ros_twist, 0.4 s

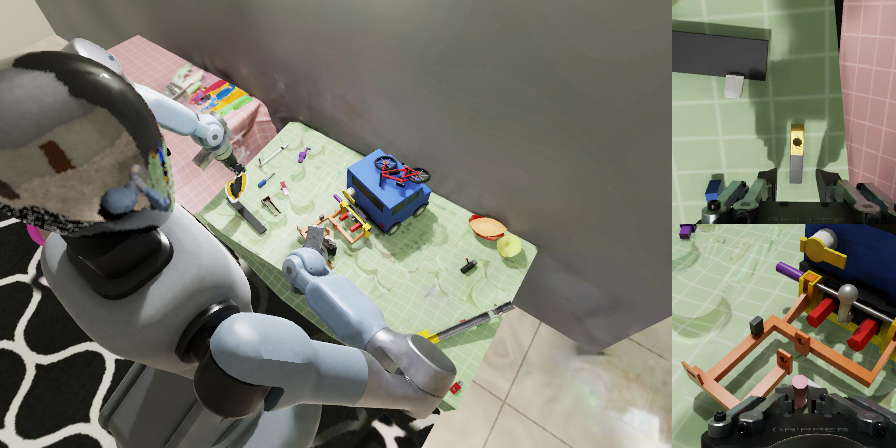R 431 40 78, 61 34 -72, 47 -88 -1, 12. L 450 465 12, 26 0 -97, 0 100 0, 31. Camera -15 -393 1122, 41 36 -84, 67 -75 0

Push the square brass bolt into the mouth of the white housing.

right_twist: {linear: {x: 0.000, y: 0.000, z: 0.000}, angular: {x: 0.00, y: 0.00, z: 0.00}}
right_gripper: {position: 0.000}
left_twist: {linear: {x: 0.000, y: -0.001, z: 0.000}, angular: {x: 0.00, y: -0.03, z: 0.00}}
left_gripper: {position: 0.000}
